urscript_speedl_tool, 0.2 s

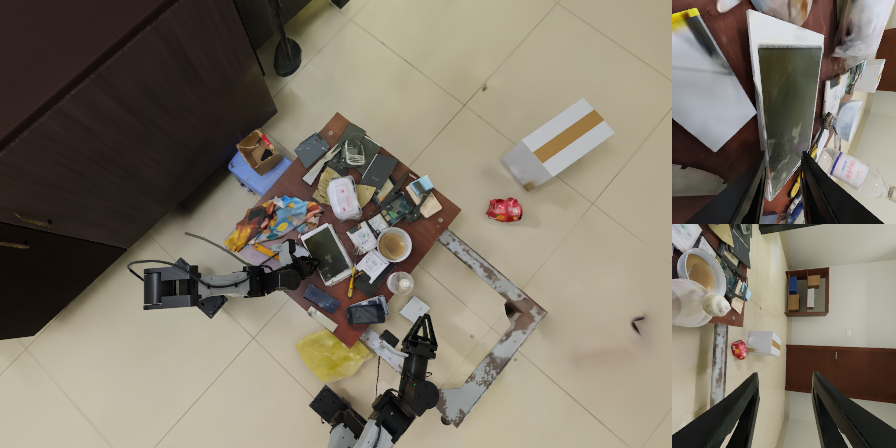R 217 1003 -91, 25 21 94, 5 -98 21, 47. L -75 1244 65, 67 66 35, 60 -76 27, 32. Camera 1282, 0 99 15, 100 0 0

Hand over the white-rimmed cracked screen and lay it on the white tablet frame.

speedl(in_tool([0.000, 0.000, 0.000, 0.00, 0.00, 0.00]), a=5) # right
rq_move(128) # right
speedl(in_tool([0.002, -0.026, -0.076, 0.01, -0.01, -0.01]), a=5) # left
rq_move(170) # left
